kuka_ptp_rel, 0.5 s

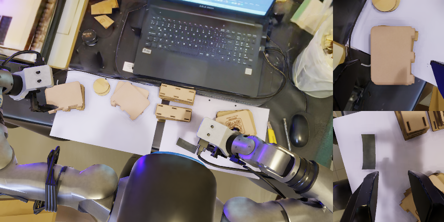R joints -53 -77 37 -52 82 64 5, 167 -79 76, 11 46 -88, 97 -24 0, 33. L joints -67 110 -86 28 -50 -17 -74, 196 351 92, 16 -39 -91, -91 -41 2, 81. Camera 103 27 761, 16 3 -99, 21 -98 1

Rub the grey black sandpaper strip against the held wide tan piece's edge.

R: PTP_REL {A1 -0.07, A2 -0.16, A3 -0.06, A4 0.03, A5 0.01, A6 -0.07, A7 0.17}
R: GRIP(33.6)
L: PTP_REL {A1 0.04, A2 -0.34, A3 -0.09, A4 0.77, A5 -0.23, A6 -0.57, A7 -0.66}
L: GRIP(81.8)
